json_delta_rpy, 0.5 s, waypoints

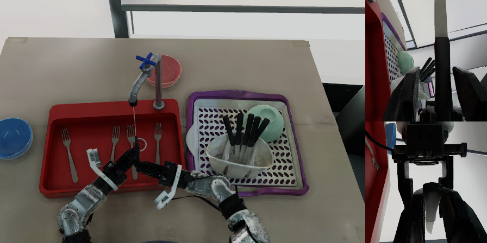R 339 64 141, 26 96 12, -21 -7 98, 17. L 377 74 146, 75 -65 11, -21 -7 98, 34. Camera 12 2 885, 52 -6 -85, -3 -100 6

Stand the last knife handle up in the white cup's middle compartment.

{"right": {"position": {"x": -1.1, "y": -70.1, "z": 52.9}, "rotation": {"roll": 11.8, "pitch": 27.1, "yaw": -4.3}, "grip": 0.00}, "left": {"position": {"x": 6.4, "y": 45.8, "z": -21.5}, "rotation": {"roll": 17.9, "pitch": 5.0, "yaw": 5.5}, "grip": 0.43}}
